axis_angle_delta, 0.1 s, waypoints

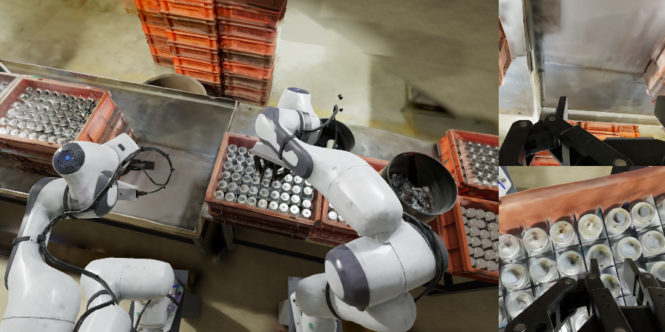R 350 -86 318, -42 19 -89, 38 93 1, 30. L 347 352 388, 46 -1 -89, 1 100 -1, 88. Camera -84 -37 1192, 49 1 -87, 6 -100 1

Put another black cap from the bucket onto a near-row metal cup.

right position: 4.8 -4.9 0.8; rotation: -0.10 -0.05 -0.99 15.7; gripper: 3.0
